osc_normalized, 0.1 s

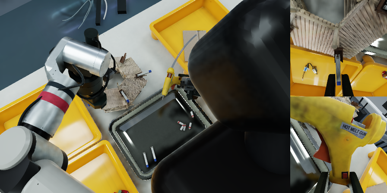R 302 -155 86, 74 40 -54, 66 -60 46, 29. L 398 166 149, -6 18 -98, -95 -32 0, 6. Camera 89 156 891, 28 -19 -94, -57 -82 0

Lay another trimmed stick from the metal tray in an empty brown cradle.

[0.000, 0.000, 0.000, 0.000, 0.000, 0.000, 1.00, -0.005, -0.006, -0.016, -0.004, 0.002, -0.002, 1.00]
